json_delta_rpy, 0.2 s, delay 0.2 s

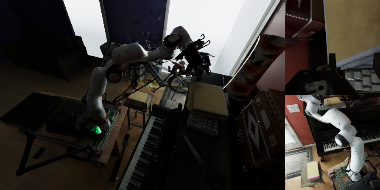R 108 -728 672, -68 -56 -48, 11 57 -82, 50. Camera -556 -518 1102, 69 17 -70, 23 -97 0

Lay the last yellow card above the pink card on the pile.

{"arm": {"position": {"x": 6.8, "y": 18.2, "z": 3.7}, "rotation": {"roll": -1.0, "pitch": -0.5, "yaw": 0.9}, "grip": 0.75}}
